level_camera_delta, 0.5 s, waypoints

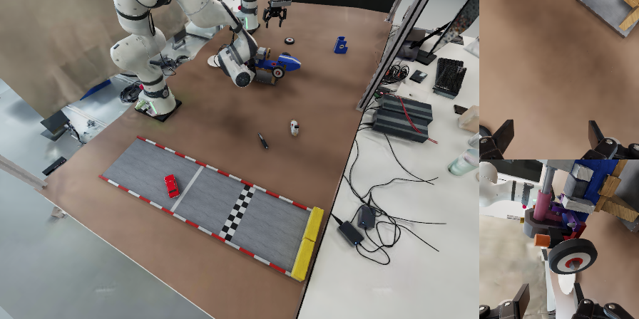R -49 718 1152, -15 34 93, 23 92 -30, 56. L 208 697 1508, -3 99 -14, -96 -7 -26, 87. Camera 869, -1 83 56, 100 2 0

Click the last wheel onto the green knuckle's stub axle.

R512467524451460472501 L635575626515438501501
